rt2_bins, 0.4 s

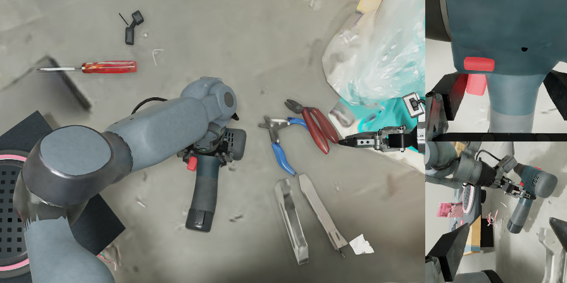R 323 -234 252, 31 88 -36, 20 -43 -88, 83. L 395 20 45, -14 7 -99, -37 -93 -1, 70. Camera 141 76 1336, 22 -7 -97, -28 -96 0

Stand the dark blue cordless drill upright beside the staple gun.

0 128 128 128 128 128 128 45 128 128 131 128 128 128 181
